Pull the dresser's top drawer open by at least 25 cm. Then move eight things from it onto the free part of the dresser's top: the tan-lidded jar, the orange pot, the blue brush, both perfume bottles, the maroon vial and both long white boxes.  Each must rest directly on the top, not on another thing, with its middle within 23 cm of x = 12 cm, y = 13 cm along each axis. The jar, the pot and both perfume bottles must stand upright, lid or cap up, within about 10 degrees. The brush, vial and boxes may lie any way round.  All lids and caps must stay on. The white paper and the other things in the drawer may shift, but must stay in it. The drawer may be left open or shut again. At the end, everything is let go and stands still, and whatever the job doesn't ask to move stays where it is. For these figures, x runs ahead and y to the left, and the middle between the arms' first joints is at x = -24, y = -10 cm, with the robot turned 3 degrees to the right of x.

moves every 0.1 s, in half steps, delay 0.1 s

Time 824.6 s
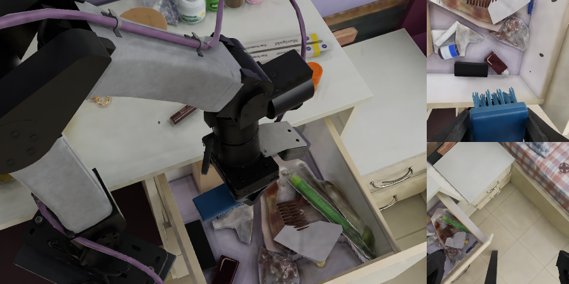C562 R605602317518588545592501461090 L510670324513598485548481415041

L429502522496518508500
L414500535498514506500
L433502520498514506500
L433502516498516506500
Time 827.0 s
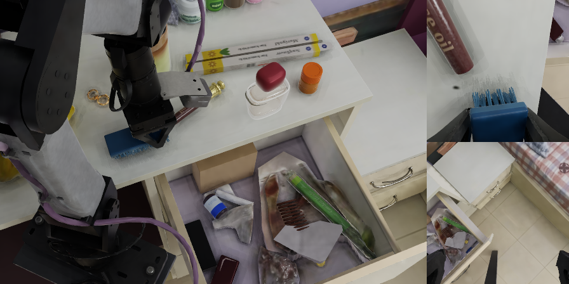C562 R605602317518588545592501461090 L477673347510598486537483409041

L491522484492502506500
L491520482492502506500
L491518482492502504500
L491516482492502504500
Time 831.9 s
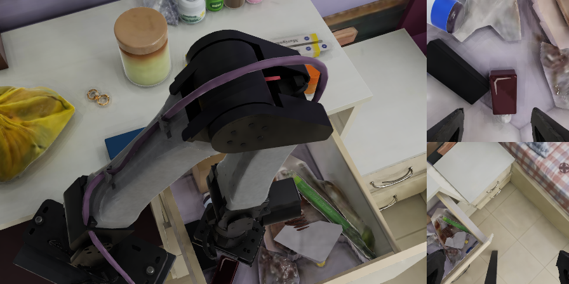C562 R605602317518588545592501461090 L508718314501600503593500463055

L511518509508494496500
L508518508506496498500
L506518508506496498500
L508514508506496498500
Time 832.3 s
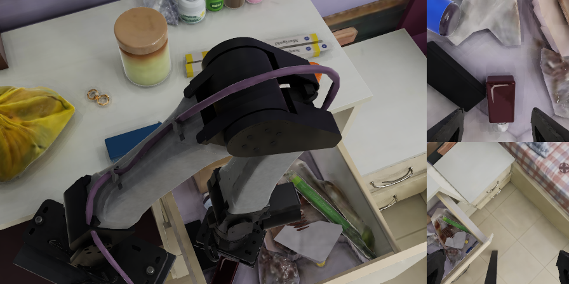C562 R605602317518588545592501461090 L509721314502600503594499465055

L506508508506498498500
L504504508
L502502508
L502502506
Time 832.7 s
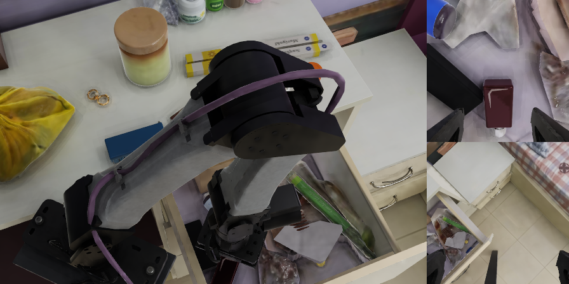C562 R605602317518588545592501461090 L510722314503600504594498465055

L500502506
L498502504
hold
hold
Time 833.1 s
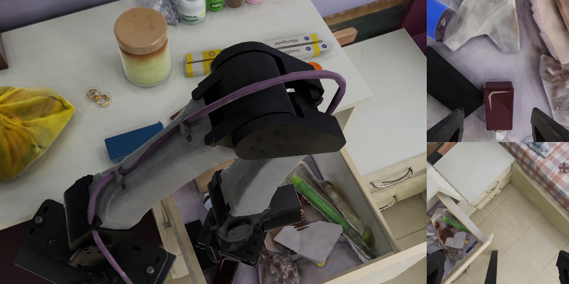C562 R605602317518588545592501461090 L510722315503600506594499465055

hold
hold
hold
L502512500
L504526502500498502500
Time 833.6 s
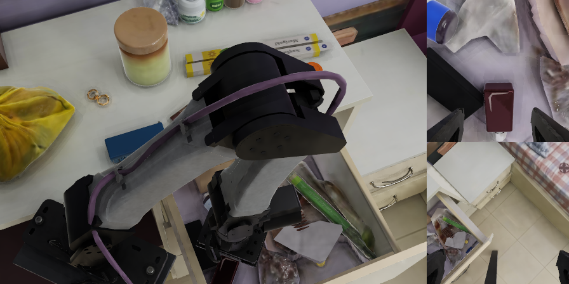C562 R605602317518588545592501461090 L510722315503600506594499465055

L504540504
L506544504
L506546504
L506546504
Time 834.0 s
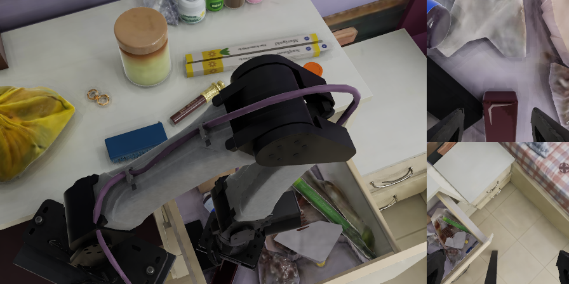C562 R605602317518588545592501461090 L509730315501600506594501466055

L508540506
L510534505
L508522506
L508516506
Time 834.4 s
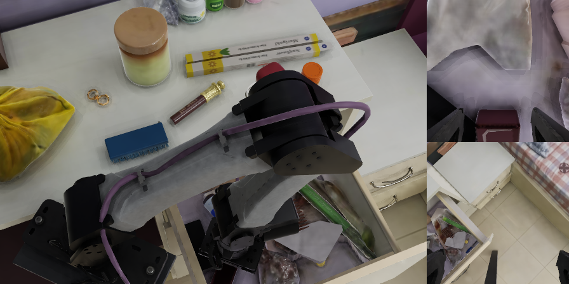C562 R605602317518588545592501461090 L510736316502600506594501466055

L504510494
L501510482500502498500
L503506472498514500500
L506504464498528500500
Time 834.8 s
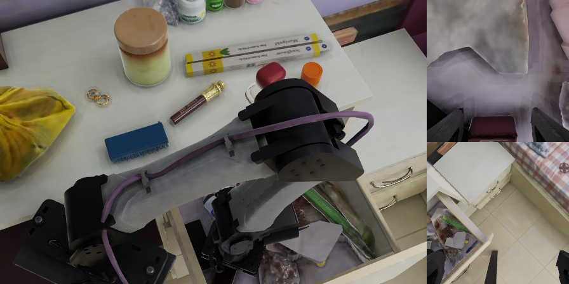C562 R605602317518588545592501461090 L512738314504600507593499464055

L510504457498540502500
L512504453498550502500
L509504451498554502500
L506502456496558502500
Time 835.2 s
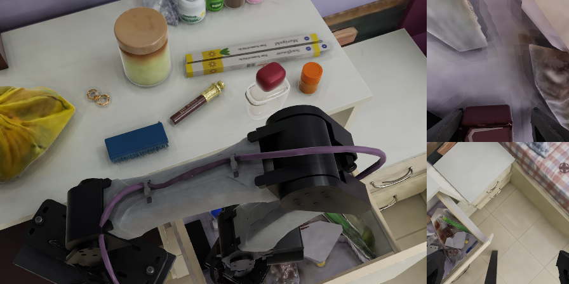C562 R605602317518588545592501461090 L514738307505600507583499445055

L498504466496548502500
L497504474496538502500
L497502482496526502500
L497502486496516500500
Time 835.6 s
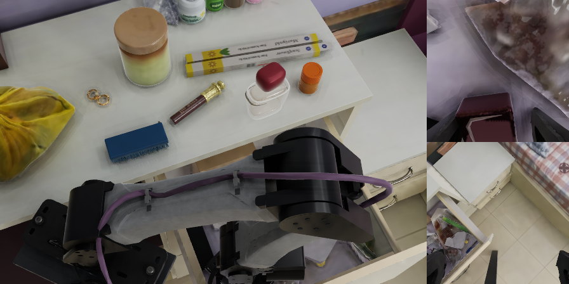C562 R605602317518588545592501461090 L514738303505600506571501430055

L499500490496510500500
L498500492496508500500
L498500492496506500500
L498500492496506500500
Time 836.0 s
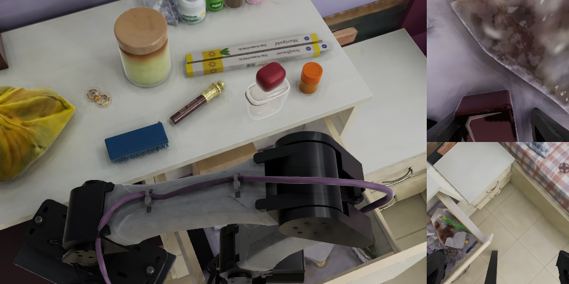C562 R605602317518588545592501461090 L514739303505600506569501428055

L498500494496504500494
L496500494496502500494
L496500496498502500488
L498500498498500500488
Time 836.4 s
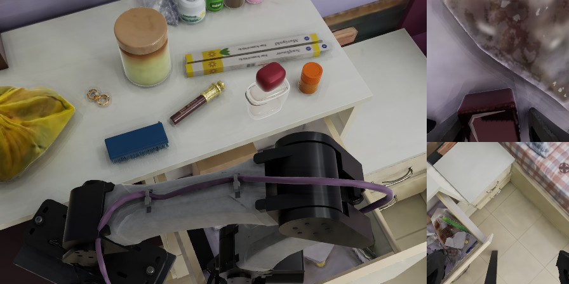C562 R605602317518588545592501461090 L514738302505600505568500426046

L500500500500500500488
L500500500500500500488
L500500500500500500494
L500500500500500500494
